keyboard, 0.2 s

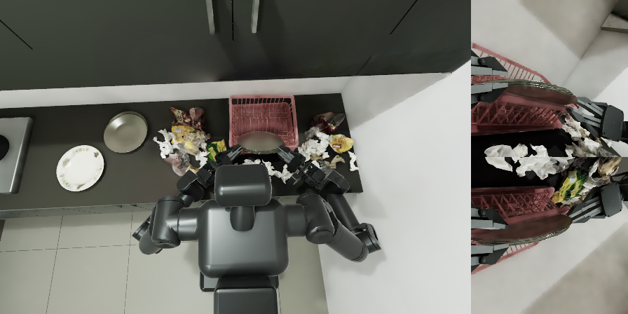R 220 1095 382, -71 12 69, 30 -84 45, 22. L 10 1090 389, 71 11 69, 31 84 -45, 12. Camera 1238, 0 95 30, 100 0 0

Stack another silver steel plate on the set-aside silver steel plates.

R> a8 r3 s1 x1 L> d1 r1
